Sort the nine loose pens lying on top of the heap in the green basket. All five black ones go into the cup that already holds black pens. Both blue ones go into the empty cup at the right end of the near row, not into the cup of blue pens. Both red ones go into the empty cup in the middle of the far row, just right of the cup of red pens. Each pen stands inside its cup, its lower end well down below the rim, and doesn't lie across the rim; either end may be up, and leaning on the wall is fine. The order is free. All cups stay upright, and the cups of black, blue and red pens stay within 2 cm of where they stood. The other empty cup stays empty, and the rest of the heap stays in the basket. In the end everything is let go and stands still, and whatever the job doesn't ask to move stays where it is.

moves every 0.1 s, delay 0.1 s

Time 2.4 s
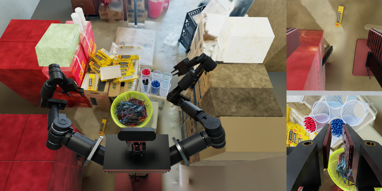C562 R565763437475590535550543425016e555745371 L377775390499600504600501503087e340749363

R495518504505485491500e502518492
R493522505505482489500e503522490
R490526504505479488500e504524488
R486530503506475487500e505528485
R482534501506472487500e506530482
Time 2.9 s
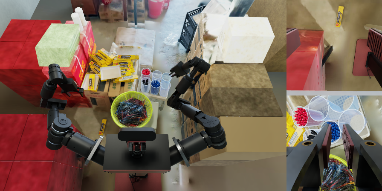C562 R561773440480591537579537451016e557756366 L377775390499600504600501503087e340749363

R479537499506470487500e507532479
R475540495506468487500e508532476
R471543491506466487500e509533473
R467545486506465488500e509532471
R464545481506464490500e510531469
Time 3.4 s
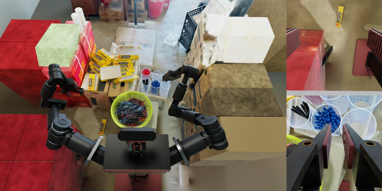C562 R549793438480591537598517510016e561771355 L377775390499600504600501503087e340749363

R460546475506463492500e510529467
R458546470505463493500e511527465
R456545464505463494500e511525465
R455542459505464497500e511523463
R455539454505465499500e511521462
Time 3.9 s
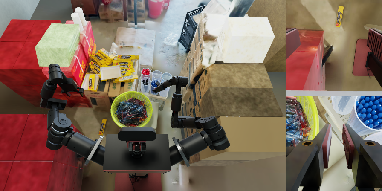C562 R527815424469590530569500572016e566785338 L377775390499600504600501503087e340749363

R457534452505468501500e510517463
R457530449505470502500e510515463
R460525448505472503500e509513465
R463521449505474504500e509510467
R466516451504477505500e508508469
